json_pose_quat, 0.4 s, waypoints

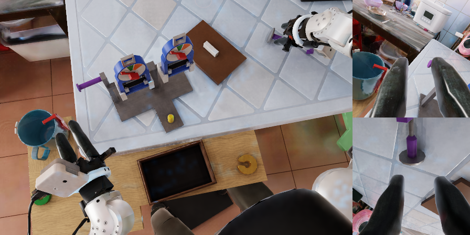R 304 -363 90, 45 -8 -89, -52 79 -33, 29. L 323 153 211, 100 -3 -6, 0 -92 40, 23. Camera 141 43 680, 21 -13 -97, -54 -84 0
{"right": {"position": [0.304, -0.363, 0.090], "rotation": [0.205, -0.307, 0.923, -0.111], "gripper": 0.029}, "left": {"position": [0.323, 0.153, 0.211], "rotation": [0.149, 0.715, 0.139, 0.669], "gripper": 0.023}}

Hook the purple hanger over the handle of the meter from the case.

{"right": {"position": [0.298, -0.384, 0.057], "rotation": [0.266, -0.324, 0.895, -0.156], "gripper": 0.030}, "left": {"gripper": 0.024}}
